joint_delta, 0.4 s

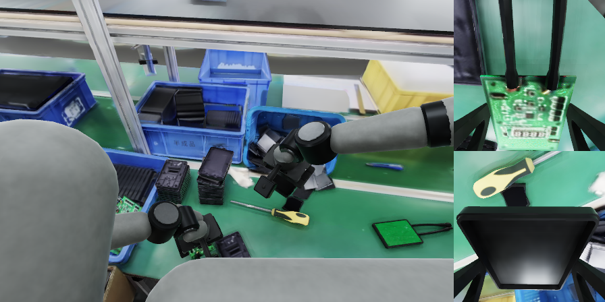R joints -70 36 -94 -105 -33 28 -65, 460 -112 190, 23 -25 -94, 69 73 -2, 80. L joints -21 61 -69 -122 -70 2 -64, 322 138 56, 11 6 -99, -46 89 0, 70. Torso joints 700. Base. Camera 62 60 694, 70 0 -71, 0 -100 0

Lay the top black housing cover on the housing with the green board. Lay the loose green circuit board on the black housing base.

R500574480475510526533459 L502478488492486514478459 B500500500
